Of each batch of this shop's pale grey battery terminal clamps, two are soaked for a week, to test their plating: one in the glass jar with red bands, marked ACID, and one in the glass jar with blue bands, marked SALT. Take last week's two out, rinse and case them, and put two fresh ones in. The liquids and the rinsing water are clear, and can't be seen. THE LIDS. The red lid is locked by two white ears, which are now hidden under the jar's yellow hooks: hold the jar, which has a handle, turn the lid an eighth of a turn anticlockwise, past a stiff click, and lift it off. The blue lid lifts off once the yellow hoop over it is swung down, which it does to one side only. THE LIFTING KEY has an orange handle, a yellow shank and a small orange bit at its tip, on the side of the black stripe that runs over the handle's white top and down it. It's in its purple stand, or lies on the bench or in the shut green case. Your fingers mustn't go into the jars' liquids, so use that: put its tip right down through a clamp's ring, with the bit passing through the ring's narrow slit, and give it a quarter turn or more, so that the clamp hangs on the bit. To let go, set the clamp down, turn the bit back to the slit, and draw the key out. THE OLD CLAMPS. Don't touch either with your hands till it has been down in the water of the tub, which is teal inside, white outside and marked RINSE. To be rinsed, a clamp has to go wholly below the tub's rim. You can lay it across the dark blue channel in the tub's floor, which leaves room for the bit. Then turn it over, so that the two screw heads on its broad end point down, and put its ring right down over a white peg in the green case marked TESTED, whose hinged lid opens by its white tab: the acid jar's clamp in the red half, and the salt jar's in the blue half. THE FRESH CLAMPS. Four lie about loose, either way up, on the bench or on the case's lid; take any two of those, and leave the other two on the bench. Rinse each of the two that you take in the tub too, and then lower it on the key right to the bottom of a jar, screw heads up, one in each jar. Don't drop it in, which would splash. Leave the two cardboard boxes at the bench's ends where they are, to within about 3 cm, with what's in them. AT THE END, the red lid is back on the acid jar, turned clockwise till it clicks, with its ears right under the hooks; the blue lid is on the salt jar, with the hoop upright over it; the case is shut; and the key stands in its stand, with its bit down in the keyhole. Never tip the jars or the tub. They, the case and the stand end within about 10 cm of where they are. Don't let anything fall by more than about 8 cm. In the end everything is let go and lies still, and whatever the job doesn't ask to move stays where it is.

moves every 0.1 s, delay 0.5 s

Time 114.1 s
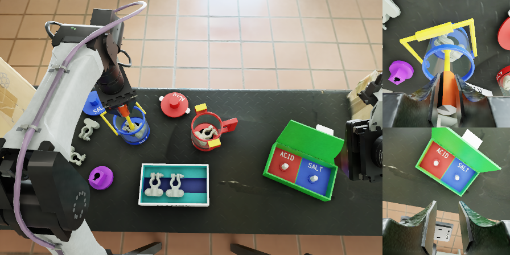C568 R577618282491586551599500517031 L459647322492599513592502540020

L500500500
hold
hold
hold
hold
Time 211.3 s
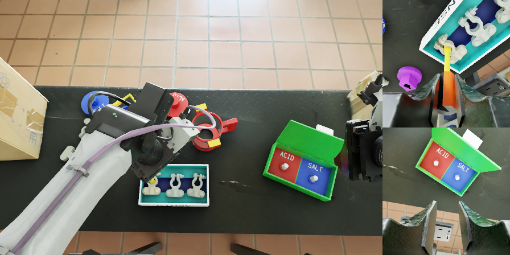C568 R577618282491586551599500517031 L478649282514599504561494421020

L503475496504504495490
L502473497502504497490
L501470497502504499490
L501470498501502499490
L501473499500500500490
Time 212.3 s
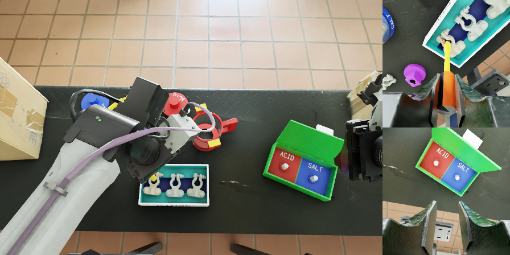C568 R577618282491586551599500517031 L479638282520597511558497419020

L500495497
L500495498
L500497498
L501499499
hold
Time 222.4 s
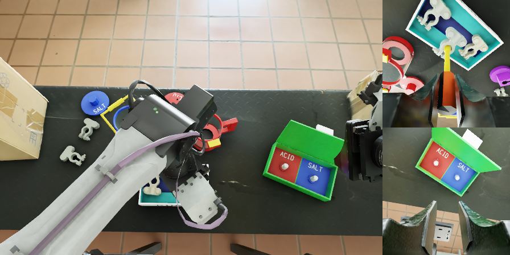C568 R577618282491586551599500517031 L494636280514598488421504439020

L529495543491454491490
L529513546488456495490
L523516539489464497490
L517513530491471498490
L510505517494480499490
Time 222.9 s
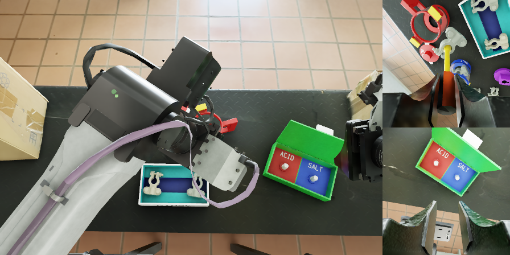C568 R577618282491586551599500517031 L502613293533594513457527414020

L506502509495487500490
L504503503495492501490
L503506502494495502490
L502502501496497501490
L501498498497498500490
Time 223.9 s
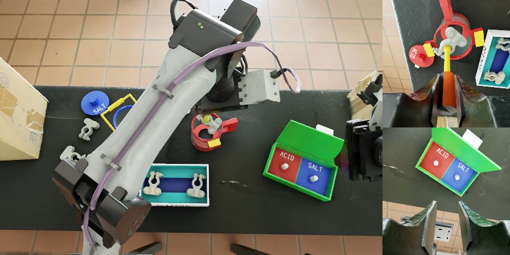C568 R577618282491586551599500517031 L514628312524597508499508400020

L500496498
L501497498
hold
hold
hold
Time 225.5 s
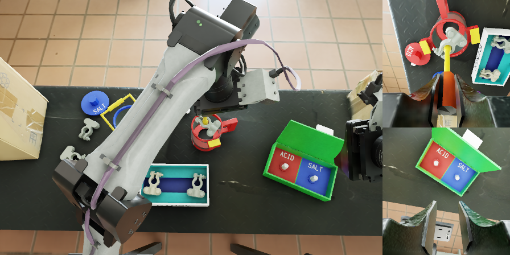C568 R577618282491586551599500517031 L513627311524597506502506400020

L503504502
L503503502
L503500502
L502499501
hold
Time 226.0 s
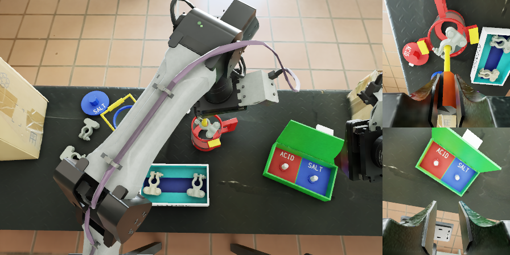C568 R577618282491586551599500517031 L513628311523597505502505400020

hold
hold
L499498499
L499498499
L500498499
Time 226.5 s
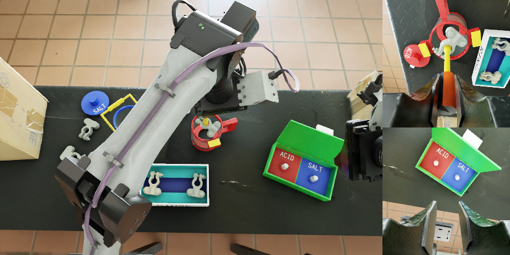C568 R577618282491586551599500517031 L513629312524597506502506400020

L500498499
L500498500
L499498500
L499498500
L500498500
L500498499
L500498499
L500498500
L500498500
L500498500
L500498500
L501502502
L503506504
L504513504499500500490
L504520504
L503527503498500501490
L503529504498500501490
L503527505499500501490
L504526505499500501490
L504525504
L503524504
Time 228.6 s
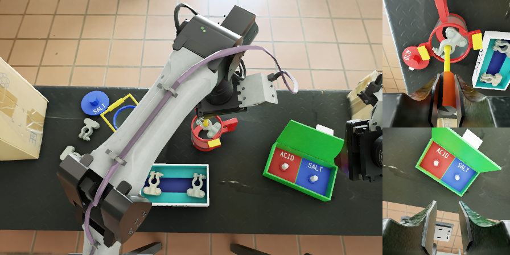C568 R577618282491586551599500517031 L513634311522597504502503400020

L502522502499500501490
L501520501498500501490
L501514502
L501511501
L501509501
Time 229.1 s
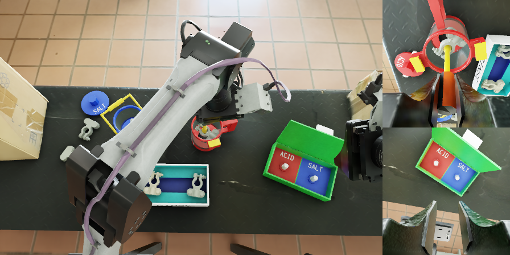C568 R577618282491586551599500517031 L514643312521598502502501400020

L500510500
L500509500
L500510499
L500509499
L499509499
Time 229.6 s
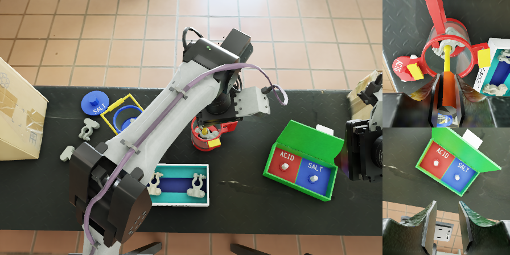C568 R577618282491586551599500517031 L514645312521598502502501400020

L499507500
L500507500
L500506500
L500505500
hold
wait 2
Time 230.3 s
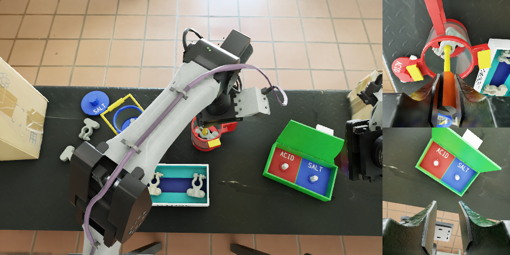C568 R577618282491586551599500517031 L514647312521598501502500400020

L499509499498500502490
L499518499496500503490
L497520500496489505490
L495517502498478506490
L495517503498466506490
L494517503498459507490
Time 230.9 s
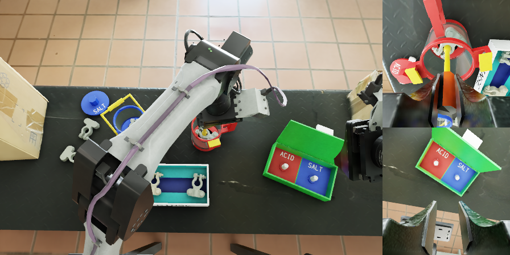C568 R577618282491586551599500517031 L514648312520598500502499400020

L494517503499454507490
L493517503499452507490
L493517503499450507490
L492517502500450507490
L491517501500450507490
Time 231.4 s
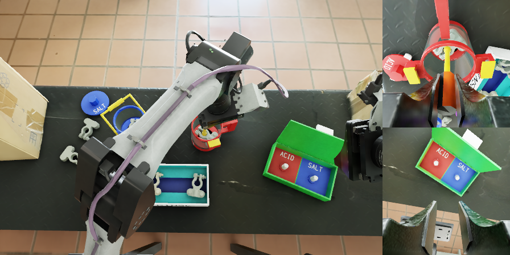C568 R577618282491586551599500517031 L514649313519598505531499405020

L490517500500449508490
L488517499499449508490
L487517497499449509490
L488517497499453508490
L490517498500456508490
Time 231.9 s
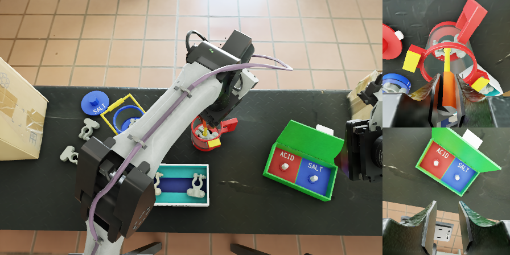C568 R577618282491586551599500517031 L514649314513598513574499433020

L492517498499466506490
L494517499498474505490
L494517499498483505490
L495517499498490505490
L495517499497494505490
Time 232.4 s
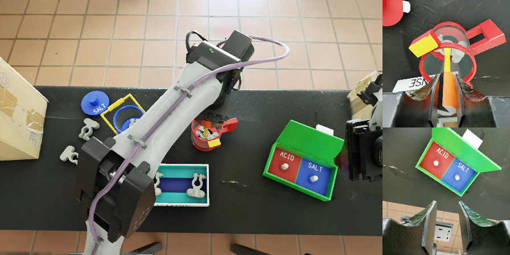C568 R577618282491586551599500517031 L513649314502598519599501487020

L495517499497496505490
L495517499497497505490
L495517499497497505490
L494517499497497505490
L495517499497498505490
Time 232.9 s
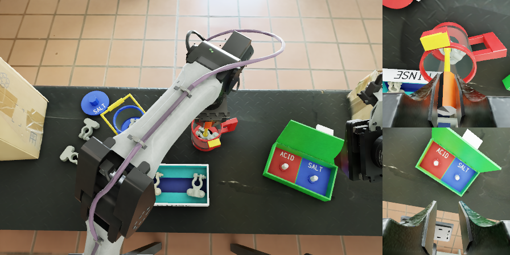C568 R577618282491586551599500517031 L513649314499598520600501503020

L496511499498497503490
L498504498499496501490
L498498499500495500490
L498492499502496499490
L498486499503497499490
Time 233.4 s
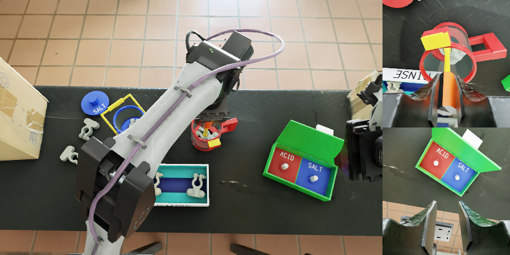C568 R577618282491586551599500517031 L513649314499598520600501504020

L498481499505497498490
L498475499506498497490
L498469499507498496490
L498464499508498495490
L497461499509499495490
L497465499508499496490
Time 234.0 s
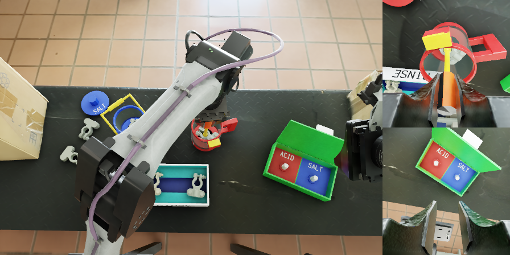C568 R577618282491586551599500517031 L513649314498598520600500507020

L497472499507499497490
L497477499506499498490
L498479499505499498490
L498479499505499498490
L498479499505499498490
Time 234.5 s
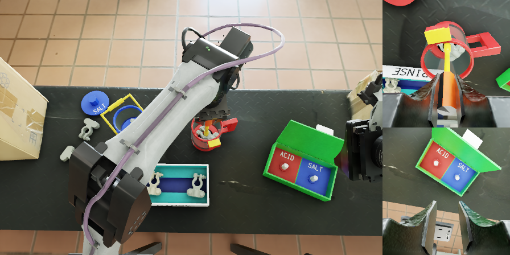C568 R577618282491586551599500517031 L513644314501597523600497508020

L498481499505499498490
L498486499503499499490
L498496499
L499504500
L499506500
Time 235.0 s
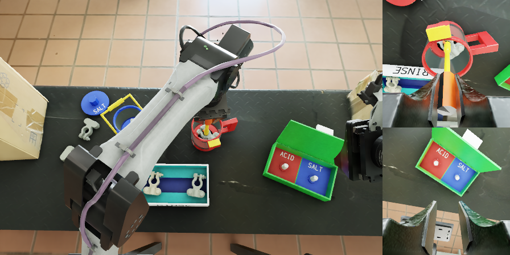C568 R577618282491586551599500517031 L513642314502597525600496508020

L499505501
L499505501
L499505501
L499505501
L500505501
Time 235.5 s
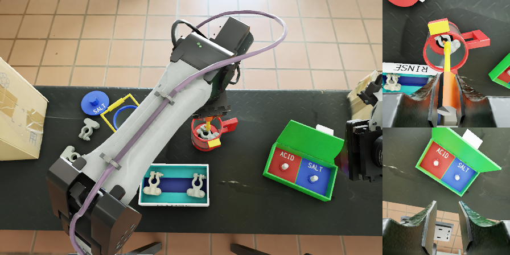C568 R577618282491586551599500517031 L512637314504596529599493509020

L500505501
L501504501
L501502501
hold
L501498501
L501498501
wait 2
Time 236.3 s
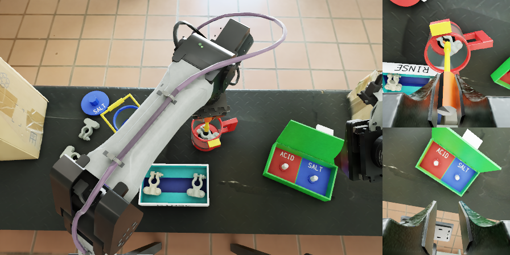C568 R577618282491586551599500517031 L512639314503596527599495509020

hold
L498488496501501499490
L496476492501501498490
L494463490502500496490
L493451489504500495490
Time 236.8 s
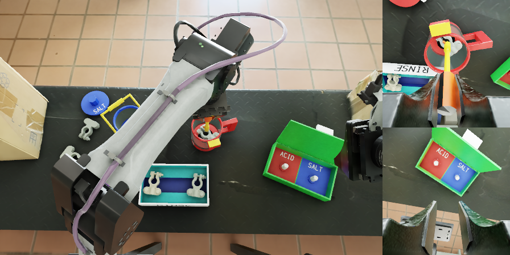C568 R577618282491586551599500517031 L512638314503596528599494509020

L494443491506497492490
L494436494509494489490
L476443486508482488490
L457453477506471488490
L439464469504460488490
L429471470504453488490
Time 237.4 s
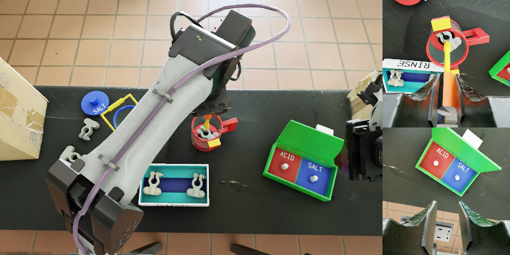C568 R577618282491586551599500517031 L512630314504595530599493509020

L428481471504451488490
L429488472504450488490
L430495471504450489490
L431498470504450489490
L431507469500451491490
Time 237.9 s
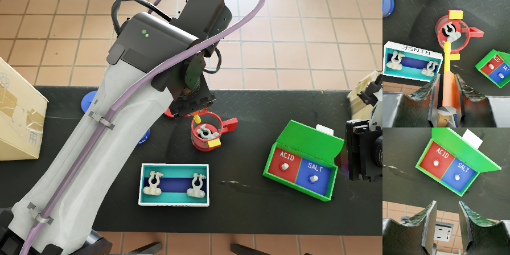C568 R577618282491586551599500517031 L494612305503592539587478544020

L431514469497451492490
L435528470490453494490
L439539471485455494490
L446545475483461495490
L452548479483465495490
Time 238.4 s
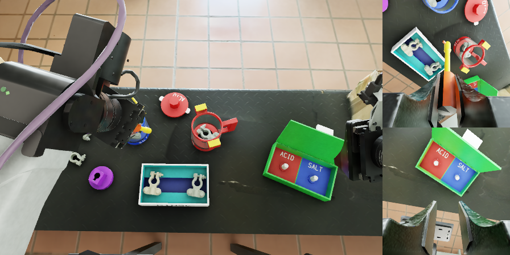C568 R577618282491586551599500517031 L468611295491592539546469583020

L471547486485477496490
L485545491489486496490
L495534497493494497490
L497526501495496498490
L498517503497497498490
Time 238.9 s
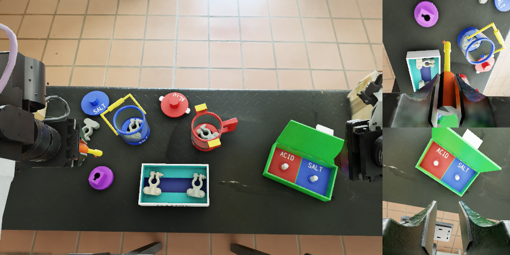C568 R577618282491586551599500517031 L441624286479597513490484598020

L499512500498497499490
L499508498
L499507496
L499507496
L499507496
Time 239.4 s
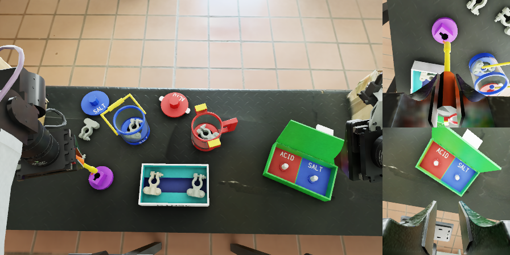C568 R577618282491586551599500517031 L437636285481598497480499598020

L499505497
L499501498
hold
hold
hold
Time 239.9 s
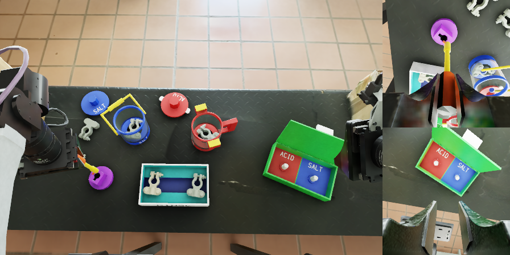C568 R577618282491586551599500517031 L438638284482598496479500598020

hold
L501498500
hold
hold
hold
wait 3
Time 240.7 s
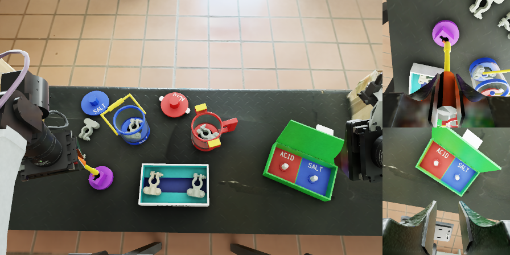C568 R577618282491586551599500517031 L437638284482598496478500598020

L501503500499500499490
L501506500497500499490
L501509500496500498490
L500511500495500498490
L500513501494500498490
L500515501492501498490
L500516501492501498490
L500515500493501498490
L500511500495501499490
L501510500495501498490
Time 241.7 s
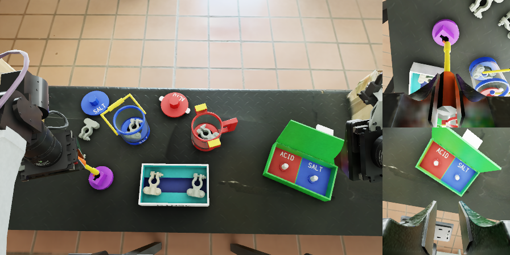C568 R577618282491586551599500517031 L437639284482598495478501598020

L501512501496501499490
L500515502496501499490
L499517503497500499490
L500515503
L500515503
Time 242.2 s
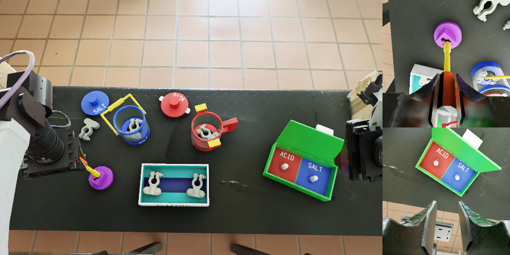C568 R577618282491586551599500517031 L437641284483598491478505597020

L500515503
L500516503
L500516502
L500517501
L501517500
